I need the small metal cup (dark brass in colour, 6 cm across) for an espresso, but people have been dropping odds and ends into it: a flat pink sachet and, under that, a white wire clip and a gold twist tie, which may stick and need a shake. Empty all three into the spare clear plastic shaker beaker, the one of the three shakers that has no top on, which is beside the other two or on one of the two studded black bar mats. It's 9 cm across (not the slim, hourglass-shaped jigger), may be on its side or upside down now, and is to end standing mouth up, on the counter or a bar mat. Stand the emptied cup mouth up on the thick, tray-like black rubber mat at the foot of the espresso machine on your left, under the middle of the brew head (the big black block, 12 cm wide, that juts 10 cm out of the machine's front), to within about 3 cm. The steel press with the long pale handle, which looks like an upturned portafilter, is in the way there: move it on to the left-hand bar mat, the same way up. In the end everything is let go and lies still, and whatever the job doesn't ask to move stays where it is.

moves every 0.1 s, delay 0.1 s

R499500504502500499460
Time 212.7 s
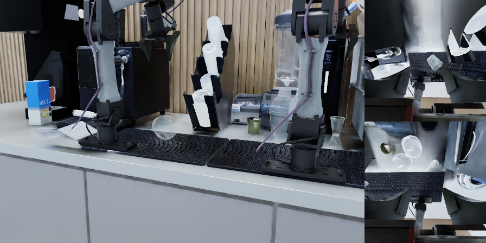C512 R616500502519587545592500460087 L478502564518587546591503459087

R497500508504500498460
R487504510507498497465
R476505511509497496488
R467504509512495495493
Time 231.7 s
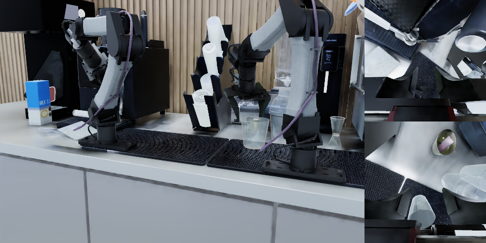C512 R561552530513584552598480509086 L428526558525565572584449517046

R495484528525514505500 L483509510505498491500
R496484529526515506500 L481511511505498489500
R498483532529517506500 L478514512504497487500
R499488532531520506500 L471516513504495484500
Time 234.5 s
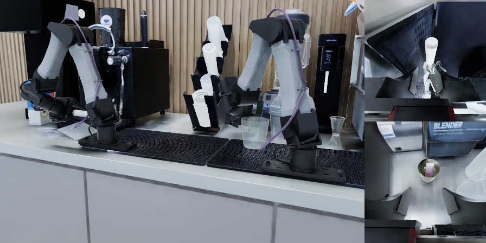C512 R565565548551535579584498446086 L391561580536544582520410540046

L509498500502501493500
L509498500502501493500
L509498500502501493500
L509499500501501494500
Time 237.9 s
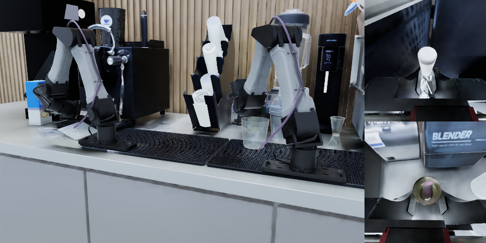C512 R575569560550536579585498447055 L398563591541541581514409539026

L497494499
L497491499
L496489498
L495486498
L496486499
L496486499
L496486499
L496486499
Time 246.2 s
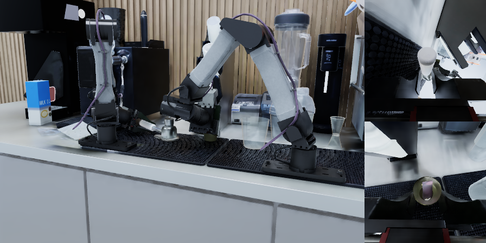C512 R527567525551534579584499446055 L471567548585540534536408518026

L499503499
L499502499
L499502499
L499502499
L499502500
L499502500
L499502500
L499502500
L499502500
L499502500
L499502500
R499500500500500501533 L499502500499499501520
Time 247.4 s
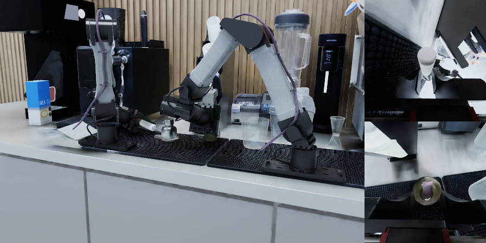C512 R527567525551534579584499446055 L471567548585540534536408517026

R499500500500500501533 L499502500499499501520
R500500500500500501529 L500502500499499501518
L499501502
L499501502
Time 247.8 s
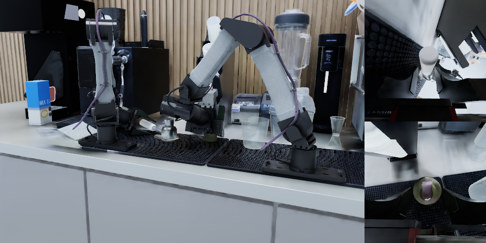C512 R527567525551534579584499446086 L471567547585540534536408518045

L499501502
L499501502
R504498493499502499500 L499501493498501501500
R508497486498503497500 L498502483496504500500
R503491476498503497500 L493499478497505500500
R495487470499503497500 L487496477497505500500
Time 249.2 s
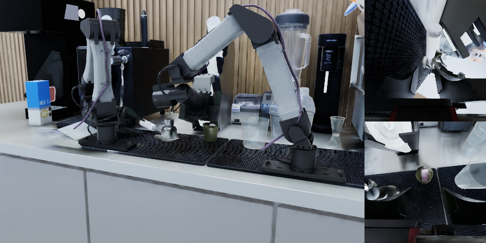C512 R521550511545542579587501450086 L461563539584545532541410518045

R536465490491498498500 L504475500510503508500
R539467492491498498500 L507476500510504508540
R540467491491497498500 L510478499507505507540
R539468492491497499500 L510479500506505506526
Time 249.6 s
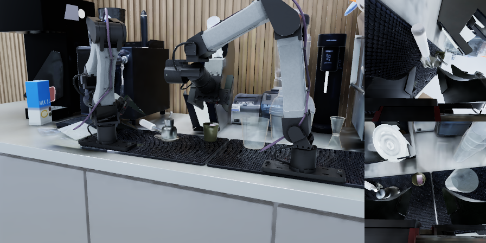C512 R529540509542548577588501452086 L461559539579549535552415503072

R539468492492497499500 L510479501507504507500
R539469491491496500500 L510478504509504507500
R538472491491496499500 L510478506510503508500
R537471491492496500500 L510477508511503508500
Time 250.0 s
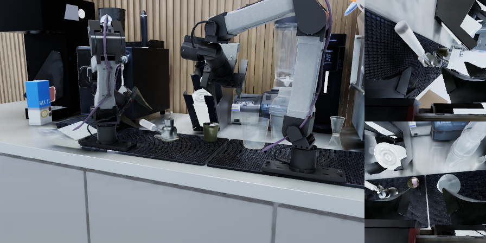C512 R538528508538553575588503453086 L465556537577554534560420491085

R536470492493496501500 L510476512514503508500
R530471493495496503500 L508477515514502507500
R529467495497496505500 L510476517517502507500
R529464495497496506500 L513475518518503507500
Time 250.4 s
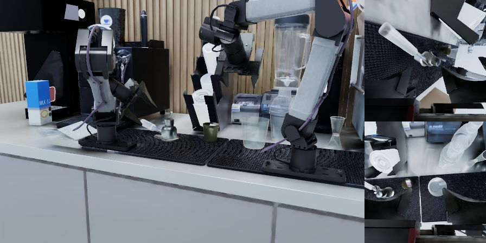C512 R549520507536559573589502455086 L469552536574558533566428479085

R521473496498497504500 L511476518516502505500
R519474496499497504500 L512474520518501504500
R518477495499496504500 L514473520519500504500
R521474497500499505500 L520470518523503504500
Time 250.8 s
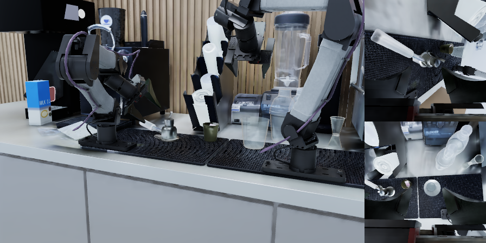C512 R556513506533562572590504456086 L473551535572561533569435469085

R521470498503500506500 L521468519523502503500
R513477498503499505500 L522467521523500501500
R507486498502499504500 L523465522524499500500
R502492497502498503500 L525463521524499498500
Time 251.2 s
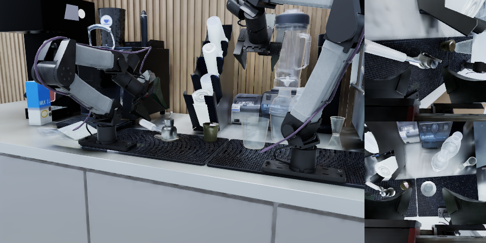C512 R562507506532563571589506455086 L479550533570563533570445454085

R501492498502499503500 L527461521524498497500
R502492499503500503500 L529459520524497495500
R502492499503500503500 L531459519524497494500
R502492499503500503500 L532459517523496493500
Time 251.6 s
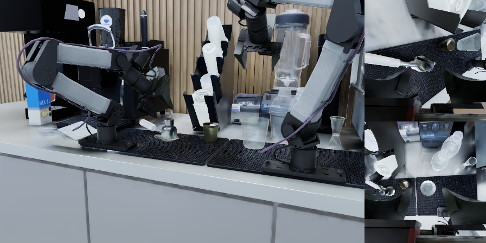C512 R562507506531563571590506456086 L485548531570562536569457441085

R501493500502500502500 L534459516522495493500
R499495502 L536457513522495491500
R499498502 L538455512522495490500
R499501501 L541454508522494487500
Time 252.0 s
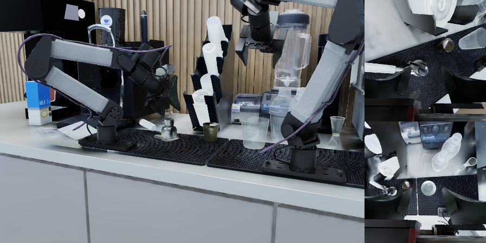C512 R562505505529562573589509456086 L492547529569560542567471432085

R499502501 L543454505521493486500
R499502501 L545455499521493483500
R499501501 L545454496521492481500
R499502501 L545459490519492478500
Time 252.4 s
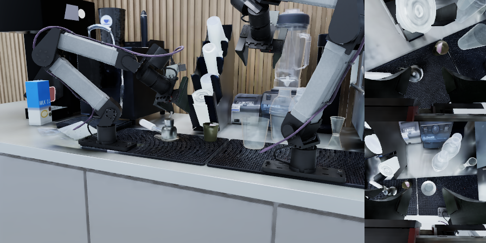C512 R562505505529562573589509456086 L501546525569553550564486425086

R499502501 L545466482515494476500
R499502501 L535470489510493477500
R499501501 L525483490508492478500
R499502501 L520493487508494479500
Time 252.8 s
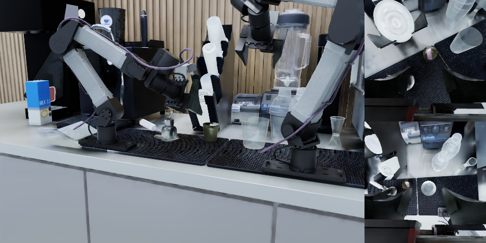C512 R562505505529562573589509456086 L511546518573538556563495422086

L517491489505495481500
L512497491504496483500
L510498493504496483500
L508500494503497486500
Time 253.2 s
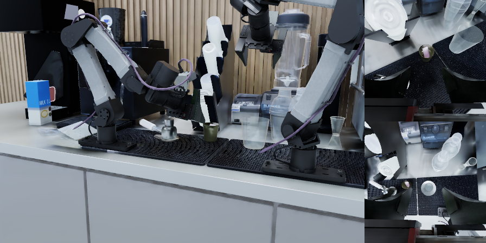C512 R562505505529562572589509456086 L512552513575530558562497422086

L507502495503499489500
L508496497502498487500
L508496497501499488500
L508497498501499491500
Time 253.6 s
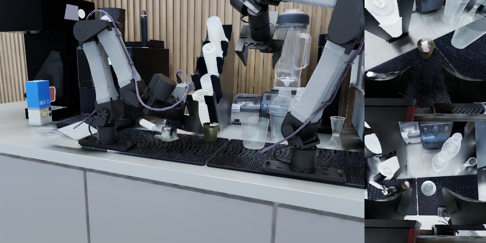C512 R562505505529562572589509456086 L511560512576527559561502421086

L510493500500499491500
L510493500500500492500
L507494501500500494500
L508493502500499494500
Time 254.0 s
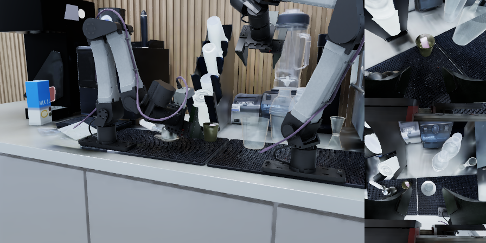C512 R562505505529562572589509456086 L511563512577526559560504420086

L510493504500499494500
L510494506500498495500
L510494507499498495500
L510492504498499494500
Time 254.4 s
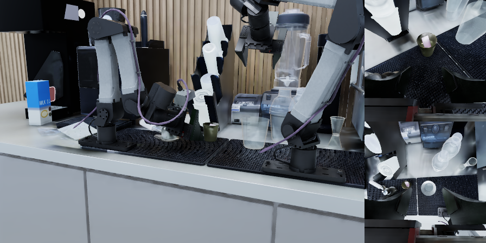C512 R562505505529562572589509456086 L511565514576525560561506421086

L510491501498500494500
L510491498498500494500
L509490498498500494500
L509491498498500494500
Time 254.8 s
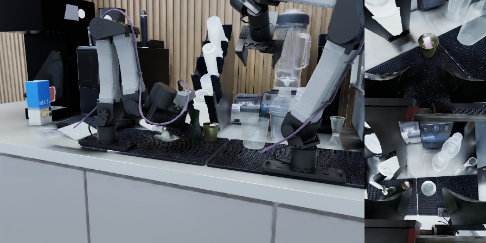C512 R562505505529562572589509456086 L512565515575525561562506422086

L509490498498500494500
L509491499499500495500
L507492499499500496500
L506494499499500497500
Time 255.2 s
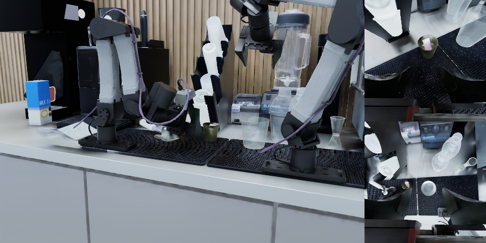C512 R562505505529562572589509456086 L513564515576524561562504422086

L505495498
L504496498
L503497499
L502499499
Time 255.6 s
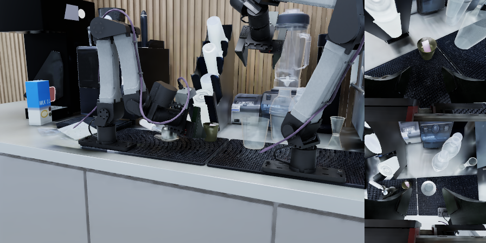C512 R562505505529562572589509456086 L514563514576523561562502422086

hold
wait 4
L506498499500502498500
L513495498499504497500
L520499506499504497500
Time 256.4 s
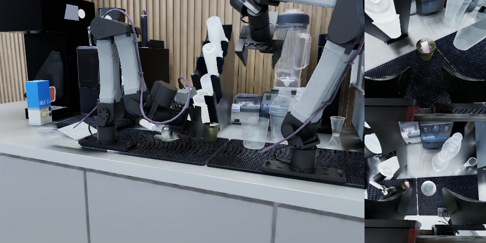C512 R562505505529562572589509456086 L515563514577522560562502421086

L525501512500503498500
L519503509
L518502507500503499500
L517501507500503499500
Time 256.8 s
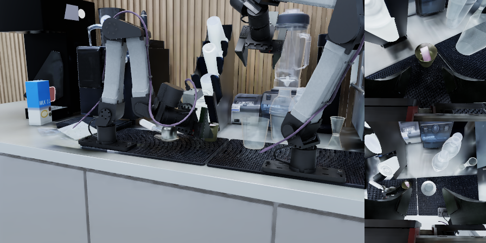C512 R562505505529562572589509456086 L520564518577522560561501421086

L515503509
L512504508
L510503505500502500500
L510502505
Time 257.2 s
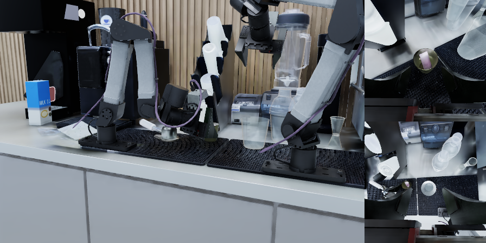C512 R562505505529562572589509456086 L524565522577523560561501421086

L509502504
L507503504500500500500
L506503504
L506503505
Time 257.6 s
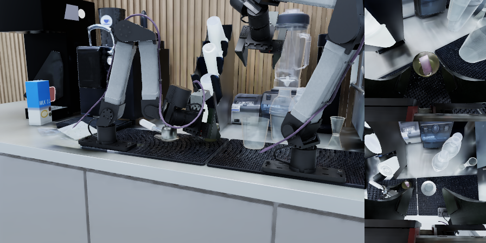C512 R562505505529562572589509456086 L527566524577523560562501421086

L504503505
L502503503500500501479
L502501500500500500479
L501501499500501500486
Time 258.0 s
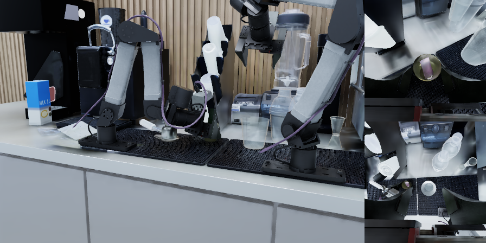C512 R562505505529562572589509456086 L528567525576523561562501422072

L500502499
L499502499
L499502499
L499502499501500501460
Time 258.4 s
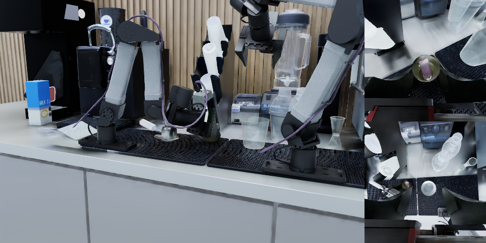C512 R562505505529562572589509456086 L529566525576523560562501421066

L499502500501500501460
L499501500500500500460
L499501500500500500460
L499501500500500500460
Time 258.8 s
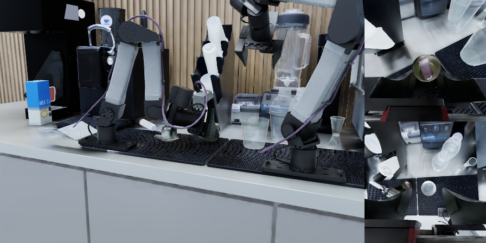C512 R562505505529562572589509456086 L529567525576522560562502421053

hold
hold
hold
hold
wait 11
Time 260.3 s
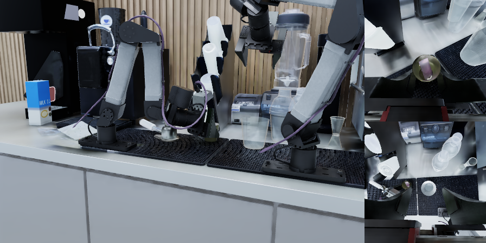C512 R562505505529562572589509456086 L529567525577522560562501421053

L493506500501500507490
L487510501501500513490
L485497503505496518490
L483483505510493522490
L495468499514491523490
L509455492518491521490
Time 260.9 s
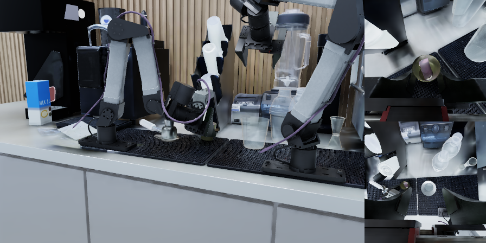C512 R562505505529562572589509456086 L526563525571529564563514423053

L515454487519491522490
L511458488521490524490
L509463490522490526490
L509469491522490527490
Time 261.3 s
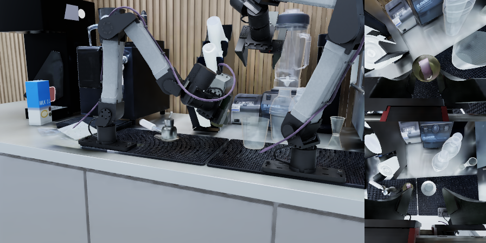C512 R562505505529562572589509456086 L537548517565529570562533429053

L509479493521491527490
L506483496519493523490
L504485498516494519490
L499486501513495514490
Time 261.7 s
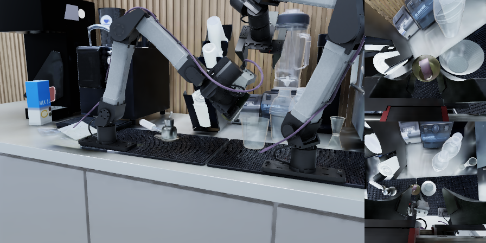C512 R562505505529562572589509456086 L544545513557530576557552436053

L501485500511496511490
L501486500511497509490
L504486499510497508490
L504486499510497507490
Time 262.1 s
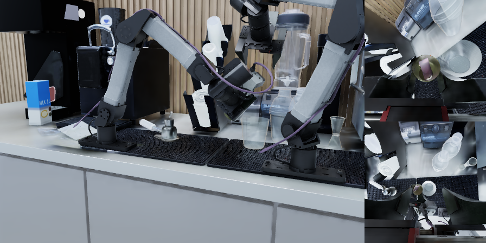C512 R562505505529562572589509456086 L546545512554531578552561440053

L504485499509497507490
L502486499508498506490
L502487499508499507490
L501487499509501509490
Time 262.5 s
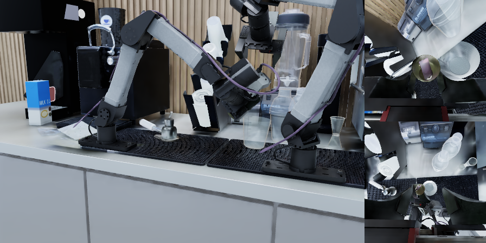C512 R562505505529562572589509456086 L549544511552530580550566443053

L501487499509501509490
L501487499509501508490
L500488499507500506490
L499488500506499504490
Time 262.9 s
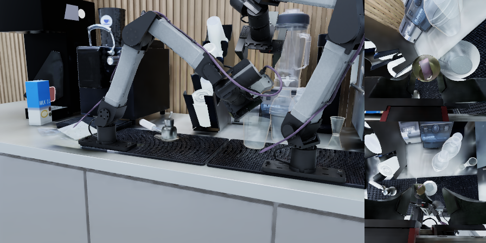C512 R562505505529562572589509456086 L550543511552530580543572445053

L499488500505499503490
L499488500505499502490
L499489499504498502490
L498490500504498501490
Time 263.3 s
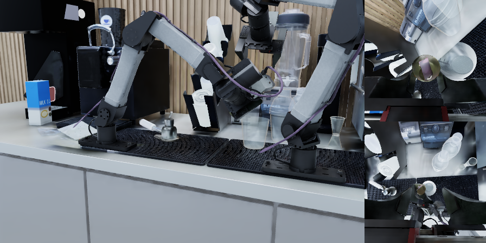C512 R562505505529562572589509456086 L550542511552529580542573446053

L497493501503498501490
L496497503502498501490
L497498502
L499498501
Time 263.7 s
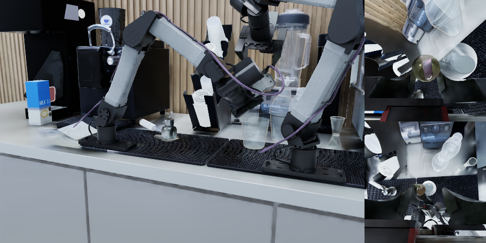C512 R562505505529562572589509456086 L549541511551528582541576449053

hold
hold
hold
L502498500502502503490
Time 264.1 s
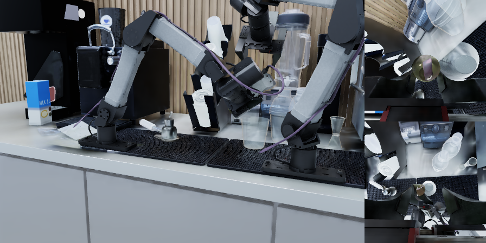C512 R562505505529562572589509456086 L549540511550528582541576449053

L502497501505503507490
L503495503509506514490
L506494505512507519490
L508495506514508522490
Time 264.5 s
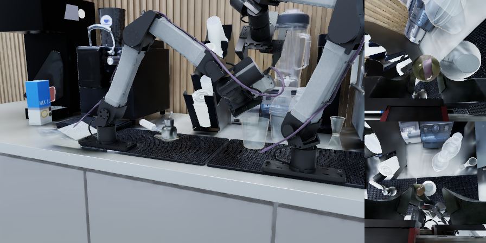C512 R562505505529562572589509456086 L549539511550528582534581452053

L510495507514509523490
L509497506515509524490
L509497505515509524490
L510497503514508523490
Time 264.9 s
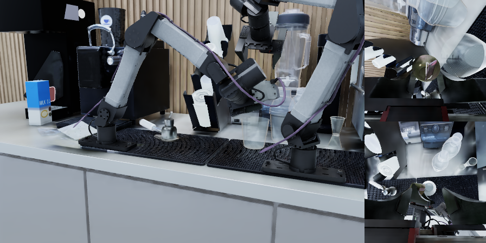C512 R562505505529562572589509456086 L550538512551527582510592463053

L510498502514508523490
L509498500514508523490
L508499499515509525490
L507500498516509525490
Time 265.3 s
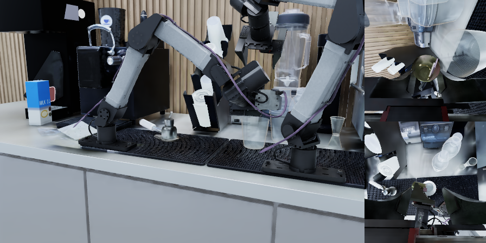C512 R562505505529562572589509456086 L552538512551528581487596476053

L507500498516509526490
L508498496516509526490
L509496494516509525490
L508495493516509525490
